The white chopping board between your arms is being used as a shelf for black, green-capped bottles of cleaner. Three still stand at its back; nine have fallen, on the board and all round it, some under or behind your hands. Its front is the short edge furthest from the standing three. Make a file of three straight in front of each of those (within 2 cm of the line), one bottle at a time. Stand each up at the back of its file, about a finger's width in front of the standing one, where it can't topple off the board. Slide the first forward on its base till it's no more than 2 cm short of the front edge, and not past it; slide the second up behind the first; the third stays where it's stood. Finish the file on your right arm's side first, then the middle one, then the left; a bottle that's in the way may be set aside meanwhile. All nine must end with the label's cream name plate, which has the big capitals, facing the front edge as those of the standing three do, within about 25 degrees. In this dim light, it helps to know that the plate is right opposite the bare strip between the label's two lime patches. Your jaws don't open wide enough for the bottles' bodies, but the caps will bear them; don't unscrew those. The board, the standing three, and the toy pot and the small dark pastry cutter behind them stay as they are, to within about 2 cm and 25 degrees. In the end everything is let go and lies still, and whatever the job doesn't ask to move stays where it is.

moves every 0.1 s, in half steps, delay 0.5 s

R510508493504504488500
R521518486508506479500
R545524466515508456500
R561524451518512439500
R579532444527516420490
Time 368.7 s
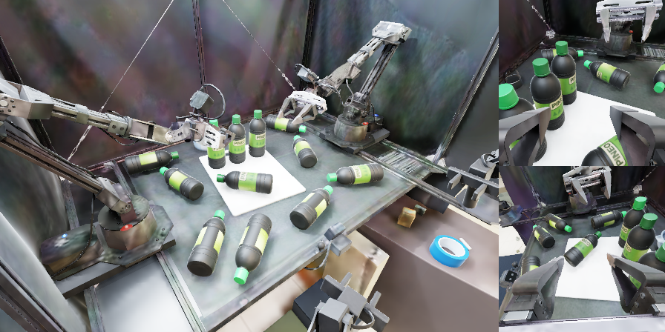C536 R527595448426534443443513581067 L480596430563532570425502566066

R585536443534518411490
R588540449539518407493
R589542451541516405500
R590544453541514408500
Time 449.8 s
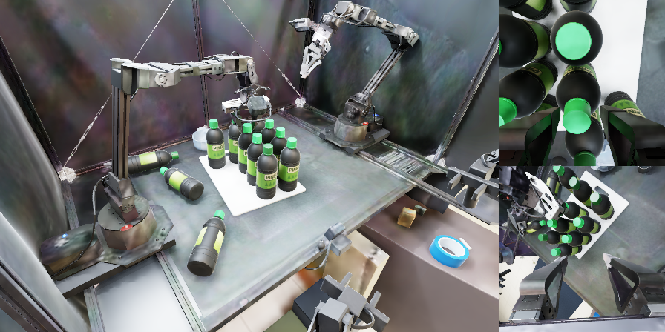C536 R541565471448582475529544585056 L494602447502600497591500541045

L462544360477544498506
L464568358477542498500
L466582362478540499500
L468594366480538497500
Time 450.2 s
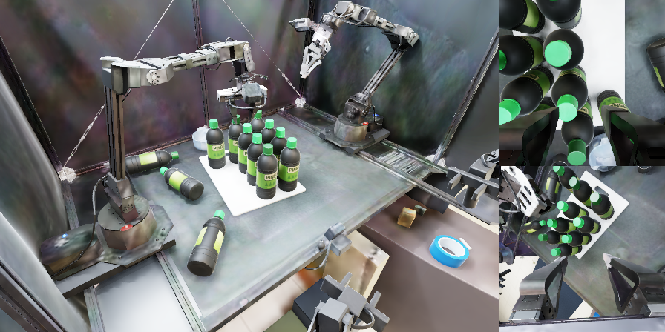C536 R541565471448582475529544585056 L489592438502600492595501531051

L471600368480536497500
L471602378484528498500
L473606385487522500500
L481588416492514501500
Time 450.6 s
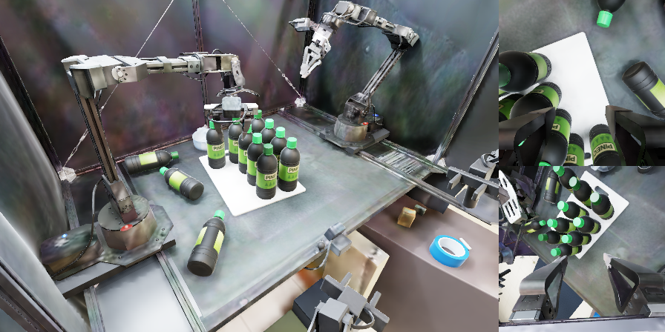C536 R541565471448582475529544585056 L483600417500598480600501508056

L487570443494508501500
L492542471496504502500
L496522485
L499512492
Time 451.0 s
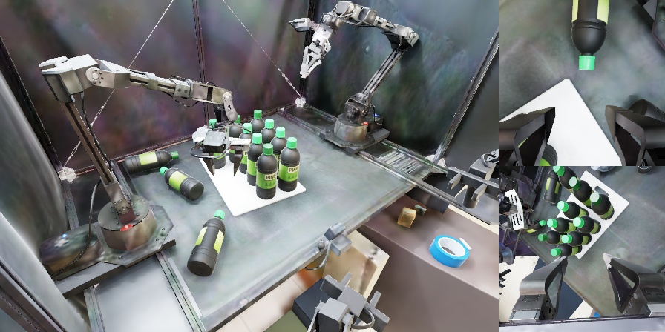C536 R541565471448582475529544585056 L478616395498596471599499489056

L498510493
L498510493
L499510492
L499506494
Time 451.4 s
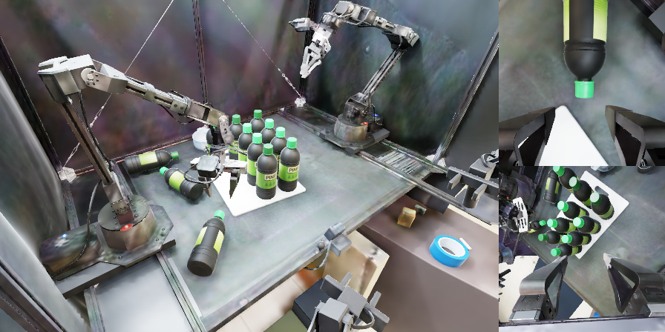C536 R541565471448582475529544585056 L476626387498595469599497485056

L498504496
hold
hold
hold
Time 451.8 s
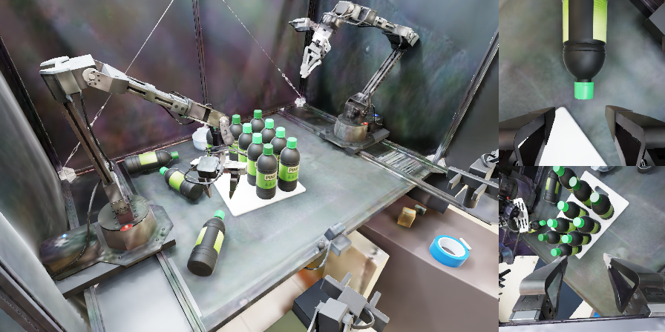C536 R541565471448582475529544585056 L476626387497595469599498484056

hold
L497532490
L495564476
L496576475500500500495
L498570476500500500495
L498544486
L499518494
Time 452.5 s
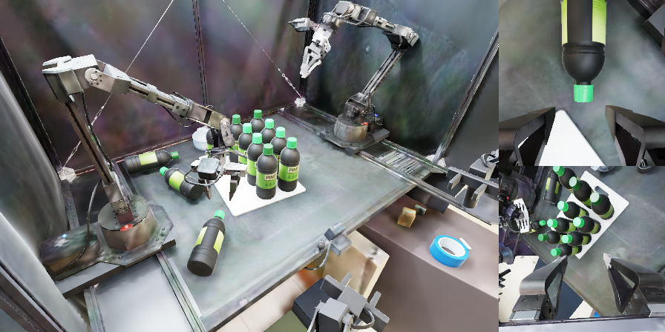C536 R541565471448582475529544585056 L475628386496595468599499484056

L498504499
hold
L500502500500500500492
L502500501500500500492
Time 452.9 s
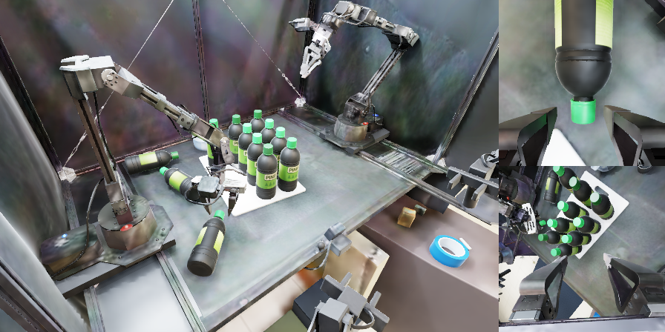C536 R541565471448582475529544585056 L475639382496595468599499484052

L500500500500500500495
hold
hold
hold
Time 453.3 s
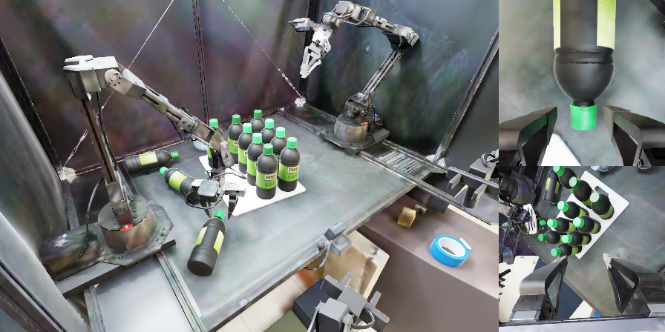C536 R541565471448582475529544585056 L475641381496595468599499484049

L502498501500500500460
L500500500500500500460
L502500501500500500471
L500500500500500500472
L500500500500500500472
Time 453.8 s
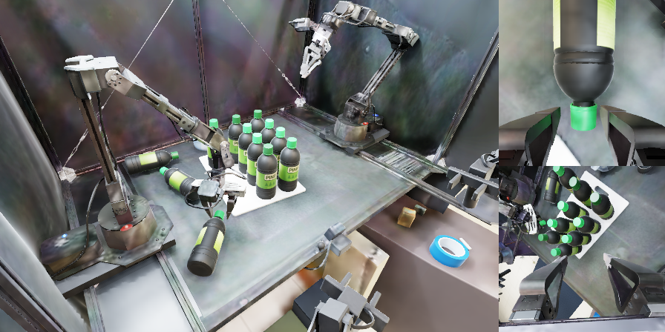C536 R541565471448582475529544585056 L475641381496595468599499484044

L500500500500500500472
L499480504
L501460508503500500490
L504416515506500499490
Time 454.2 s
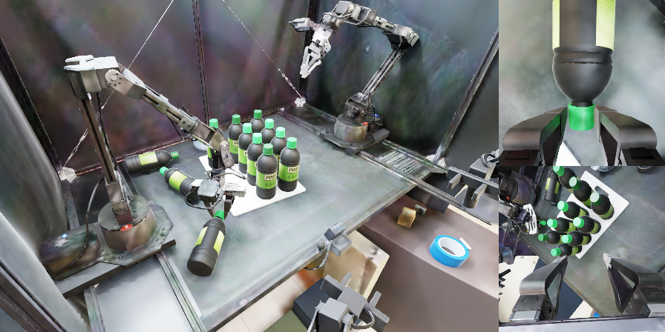C536 R541565471448582475529544585056 L475641381496595468599499484029

L510380523508498496490
L509364512509498494490
L506362499511498496490
L500386463511498496490
L495410429509500494490
L495438406506502495490
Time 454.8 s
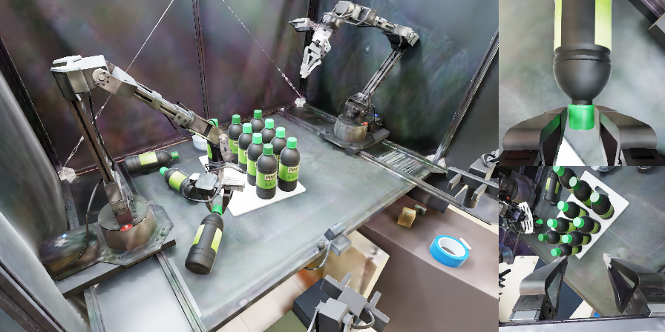C536 R541565471448582475529544585056 L474633382494595469598500483029

L494454398506502495490
L493462415505500496490
L493462432
L496442475507492498490
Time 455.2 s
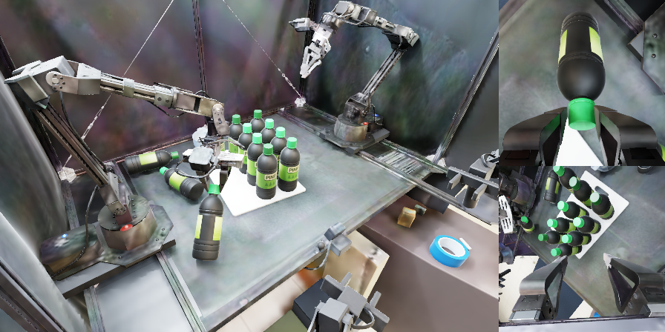C536 R541565471448582475529544585056 L472611376495596474599501484029

L505418506514484495490
L514418548521458496490
L518430576527436498490
L520450597526418499490
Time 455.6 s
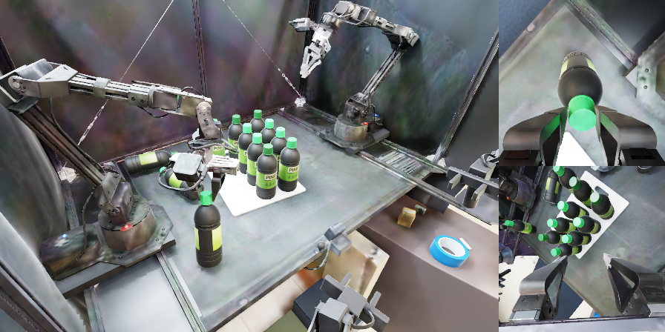C536 R541565471448582475529544585056 L471605362496597477598500483029

L519462604523408500490
L520474607518404499490
L519482604513404500490
L517490605510402500490
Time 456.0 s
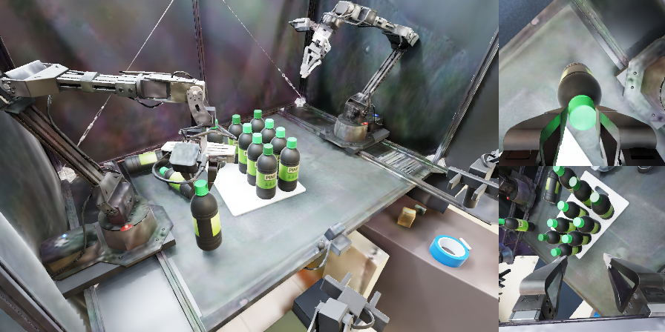C536 R541565471448582475529544585056 L470594365497599487600504504029

L518492606510402497490
L516496609508402499490
L518496610507402498490
L515498611505402496490
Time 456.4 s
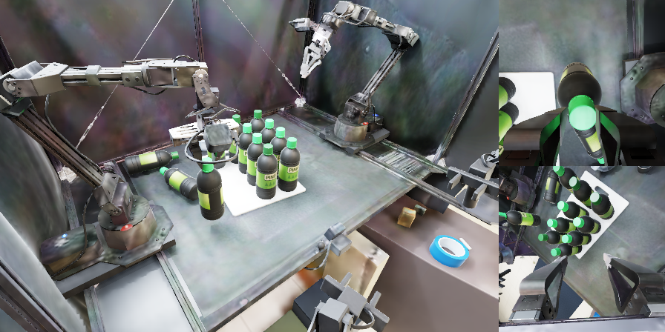C536 R541565471448582475529544585056 L471592380498600496585504552029

L514498612506404495490
L511500613506406495490
L510502617508406496490
L510504614506408495490
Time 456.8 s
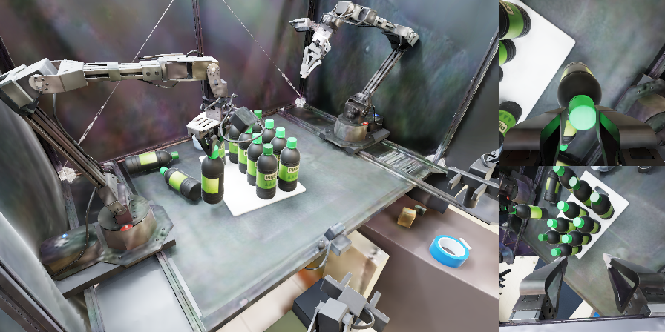C536 R541565471448582475529544585056 L473593398495600498533504594029

L508500616506410495490
L505496596508430496490
L505492576508448496490
L504486548509472494490
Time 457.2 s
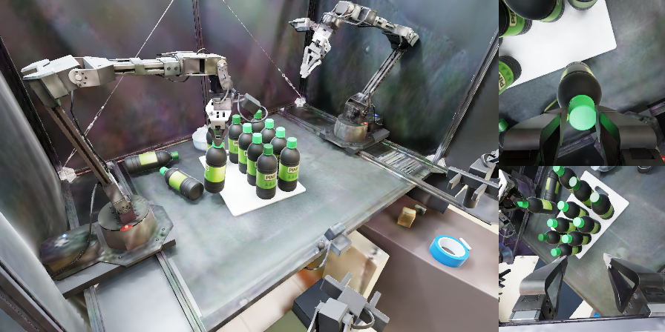C536 R541565471448582475529544585056 L474596414495600496482503598029

L503482530508486493490
L503480520506494495490
L504480518506496495490
L502478517508496496490
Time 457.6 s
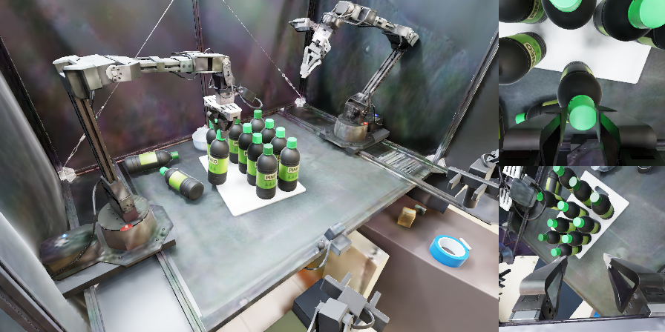C536 R541565471448582475529544585056 L475600431496600494435502576029

L502478517508496496490
L500482513506496495490
L498488509
L498490506
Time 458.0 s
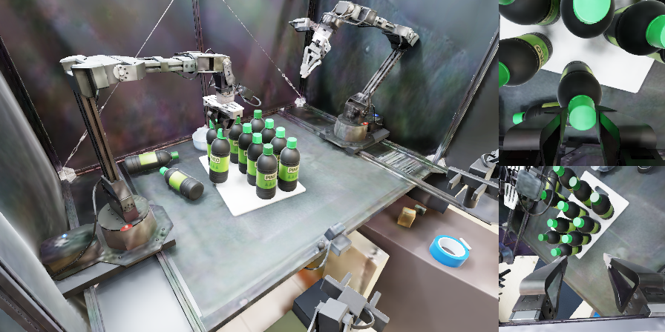C536 R541565471448582475529544585056 L475600432497600494432502574029

L502492501
L500494500
hold
hold
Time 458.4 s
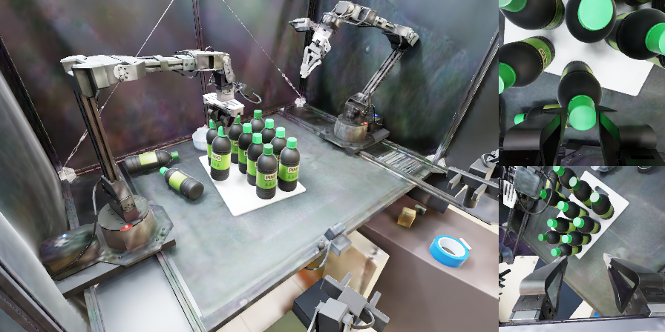C536 R541565471448582475529544585056 L476599434498600496431502573029

hold
hold
hold
hold
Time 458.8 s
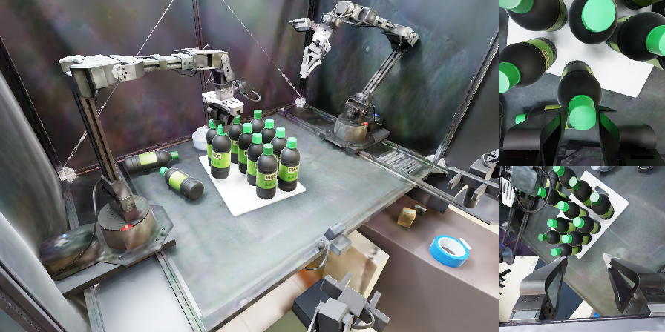C536 R541565471448582475529544585056 L476598434499600497431501572029

L500512510503490490490
L500526520507482478490
L495538516505484484490
L494546508500490493490
L495534496
L498520493
L496514495
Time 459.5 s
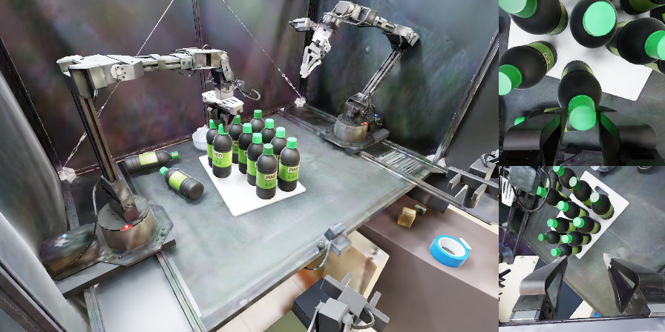C536 R541565471448582475529544585056 L476598436504600500429503570029

L496512495
L506512479
L512510464
L525506444
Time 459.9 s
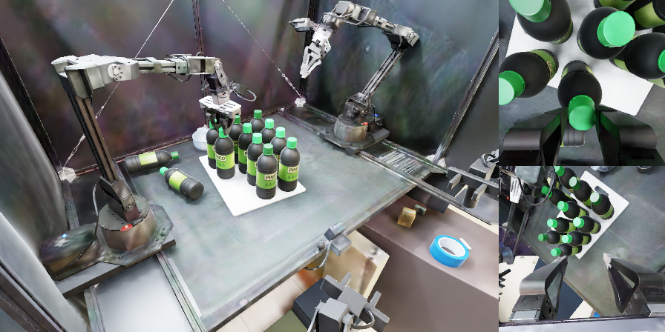C536 R541565471448582475529544585056 L476602438510600503425505566029

L535504426
L540504420
L540504420
L536506422
L536506422
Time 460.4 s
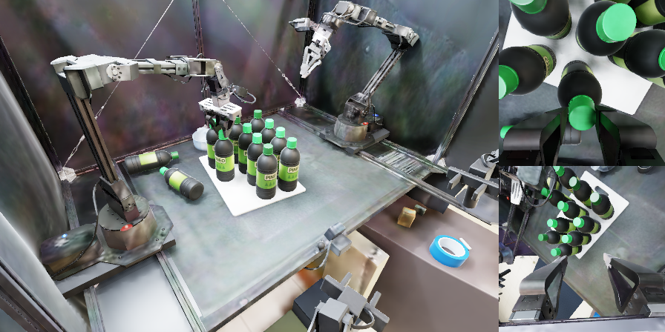C536 R541565471448582475529544585056 L477603434509600501424506564029

L536506422
L536506422
L530506433
L526504442
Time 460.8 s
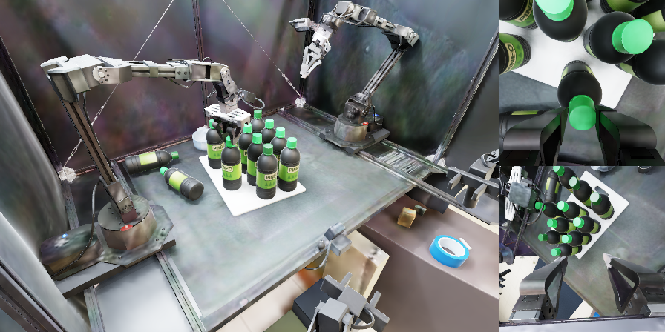C536 R541565471448582475529544585056 L484603421509600501424506565029

L512506467500478503490
L503506482498452503490
L498508493498430503490
L497506498500420503490
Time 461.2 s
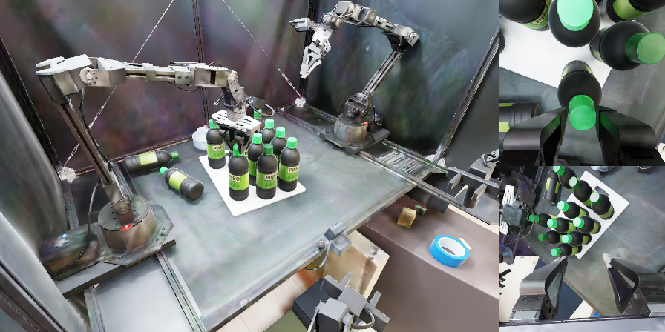C536 R541565471448582475529544585056 L490603409510600501424507565029

L496506495499416504490
L496506492499416504490
L498506493500426503490
L499508494500440503490
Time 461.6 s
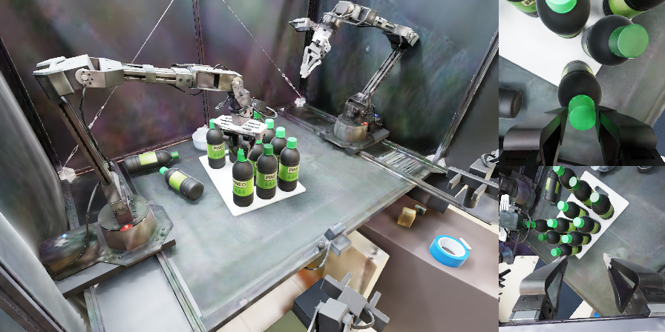C536 R541565471448582475529544585056 L492602405509600502412507547029

L501506496500468503490
L501506496499490504490
L501508496
L500508497
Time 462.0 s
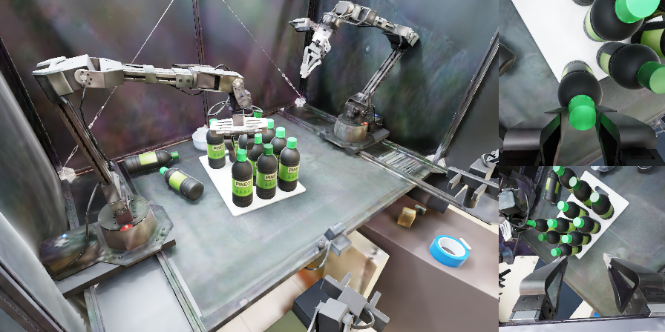C536 R541565471448582475529544585056 L492603405506600506401507486029

L502508497
L501506498
L502504497
hold
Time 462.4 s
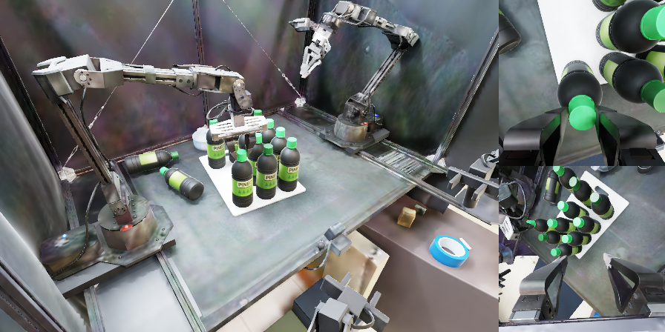C536 R541565471448582475529544585056 L492603405505600506404507472029

hold
hold
hold
L500502500500500500518
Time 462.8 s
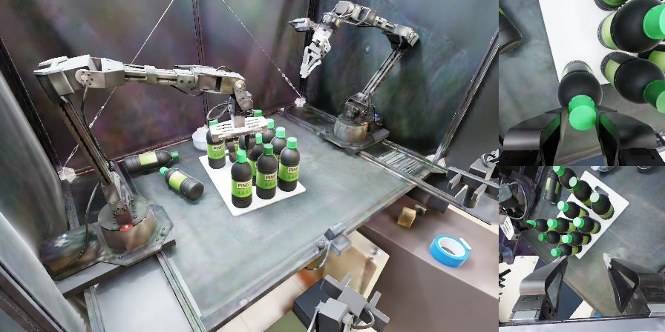C536 R541565471448582475529544585056 L491603405504600506404505472029

L500500500500500500518
L500500500500500500515
hold
hold
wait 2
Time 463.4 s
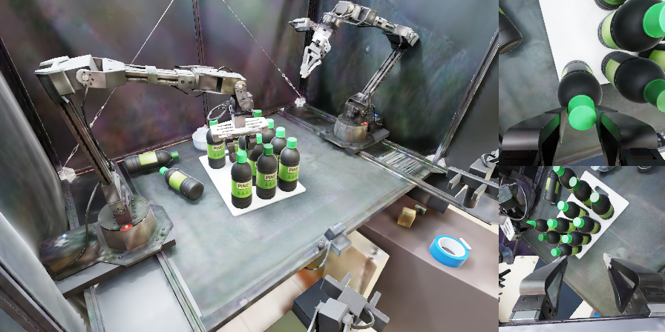C536 R541565471448582475529544585056 L492603404503600506404505473037

L498480499
L497458498
L478436506497498500500
L460424517493496502500
L420444540486488505509
L389470559481482506509
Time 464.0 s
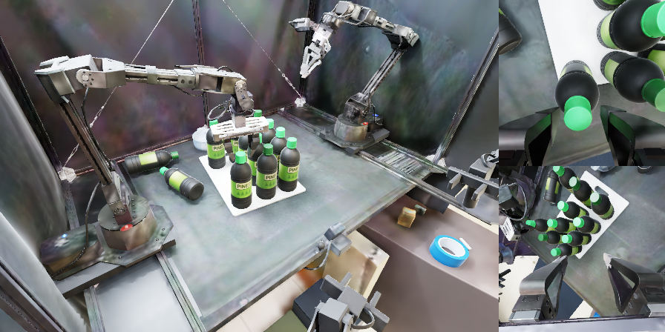C536 R541565471448582475529544585056 L492602404504600506404505473045

L366502572478472503508
L355526571473468502500
L351546569473464500500
L354556566474462495500
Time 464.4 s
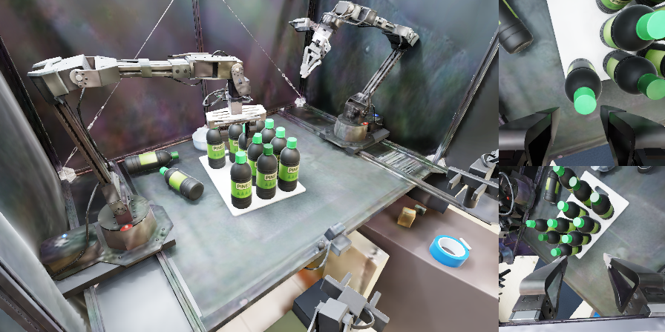C536 R541565471448582475529544585056 L486592406501600502404502471048

L356566562476460489500
L360574560478458486500
L365584557482460484500
L368590554486462482500
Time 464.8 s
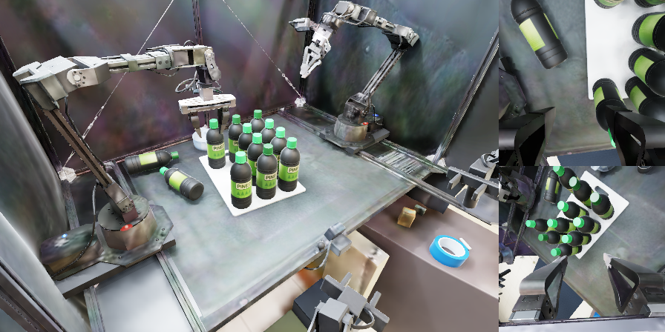C536 R541565471448582475529544585056 L462594420501599489411497456056

L381602546492468481500
L395610537495472484500
L434596518496482489500
L466576502498490493500
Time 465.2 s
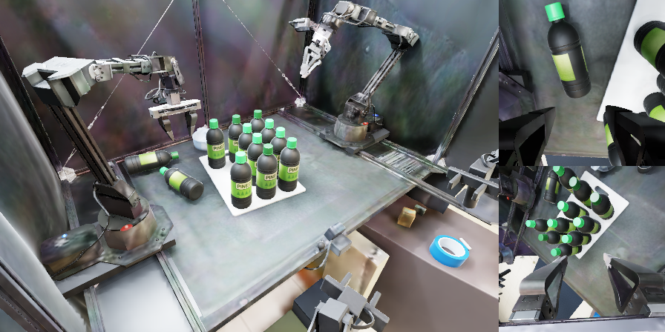C536 R541565471448582475529544585056 L438605432512597479423496436056

L489544494
L498520493
L497510490
L497506490
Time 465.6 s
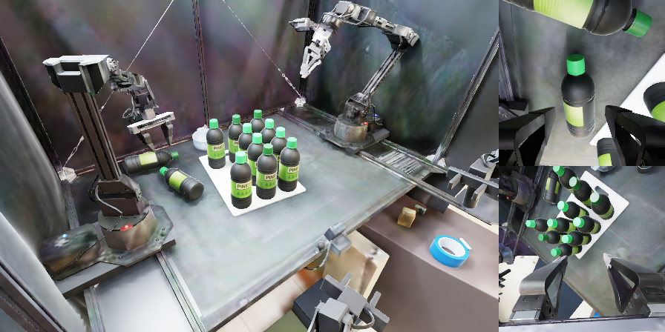C536 R541565471448582475529544585056 L419622441524595480435500424056

L497506490
L496504492
L498504493
L499502494
